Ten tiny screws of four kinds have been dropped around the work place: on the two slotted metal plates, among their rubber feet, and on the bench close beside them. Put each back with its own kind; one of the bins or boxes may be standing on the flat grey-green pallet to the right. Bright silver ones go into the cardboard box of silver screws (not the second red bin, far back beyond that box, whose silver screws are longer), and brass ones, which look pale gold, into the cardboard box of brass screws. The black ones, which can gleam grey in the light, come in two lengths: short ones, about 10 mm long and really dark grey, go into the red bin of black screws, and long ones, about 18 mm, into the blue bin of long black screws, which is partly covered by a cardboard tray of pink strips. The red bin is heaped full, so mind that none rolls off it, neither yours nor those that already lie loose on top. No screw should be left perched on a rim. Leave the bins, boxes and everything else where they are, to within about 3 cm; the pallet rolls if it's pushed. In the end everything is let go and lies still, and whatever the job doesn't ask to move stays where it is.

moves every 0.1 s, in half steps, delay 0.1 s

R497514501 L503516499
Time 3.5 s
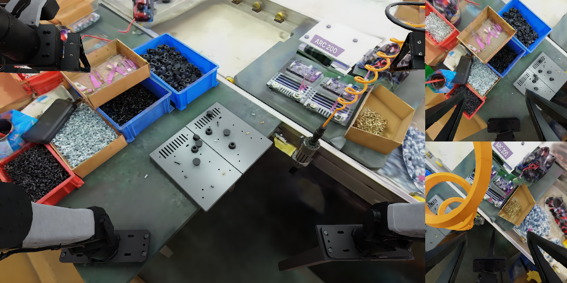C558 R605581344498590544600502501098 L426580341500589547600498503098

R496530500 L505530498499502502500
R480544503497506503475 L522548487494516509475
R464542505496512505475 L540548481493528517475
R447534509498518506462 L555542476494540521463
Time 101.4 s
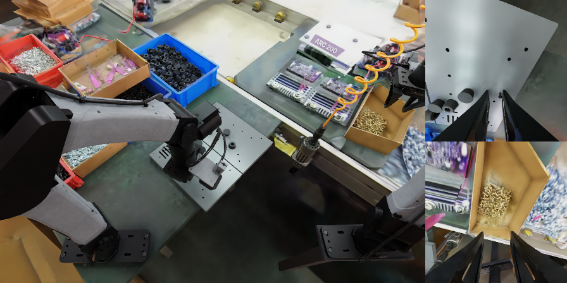C558 R631628358497600497592502462044 L485652316500600502456502410023

L488512491
L490506492497500503476
L490500492497500503476
L493498497499500504493
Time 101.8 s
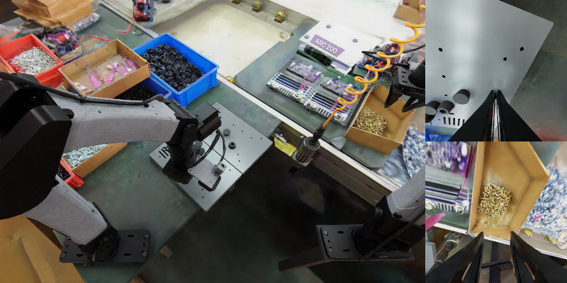C558 R631628358497600497592502462044 L484652315499600500456500410004

L494498498
L494498498
L494498498
L494498498
L494498498
L494498498
L494498498
L494498498
L494498498
hold
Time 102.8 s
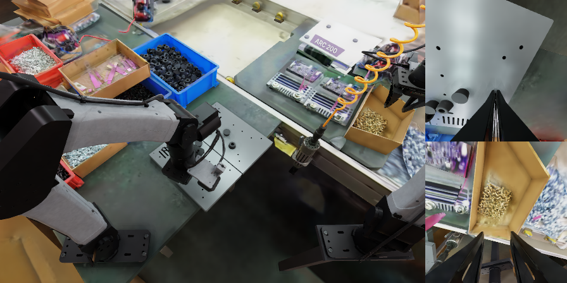C558 R631628358497600497592502462044 L484652315498600500456499410004

hold
L500482500
L500464500
L501442503501496496496
L502426507505490493496
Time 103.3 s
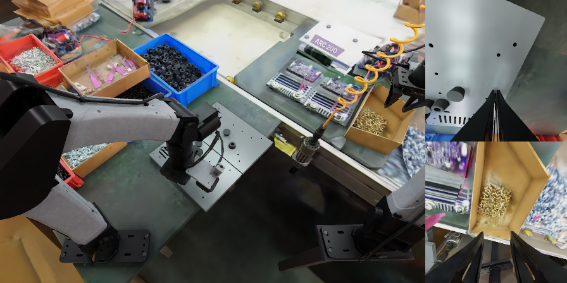C558 R631628358497600497592502462044 L482650314495600498456496410004

L475434503505476493496
L449450497504464495496
L426470492501454496496
L415484486501452498496
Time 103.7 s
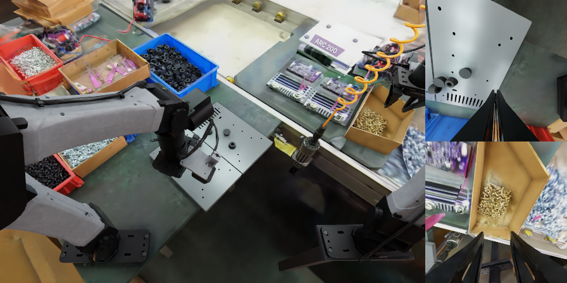C558 R631628358497600497592502462044 L476640314498600500469500405004

L414492483498454499496
L417492487501456498496
L420492490501456498496
L420492490501456496496
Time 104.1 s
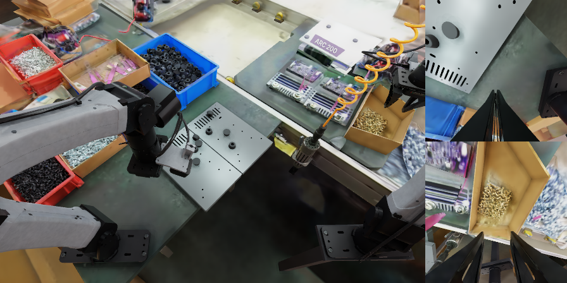C558 R631628358497600497592502462044 L461639312497600499493499400004

L418494489503458497496
L419494487503458497496
L422494486501462498496
L423494489501464498496
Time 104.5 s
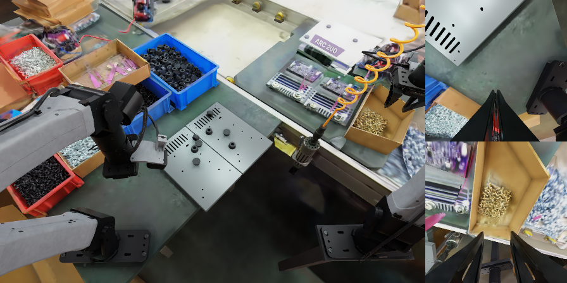C558 R631628358497600497592502462044 L447637310498600499521499402004

L420496490501466498496
L420496490503466499496
L421494492505468498496
L422494495505468498496
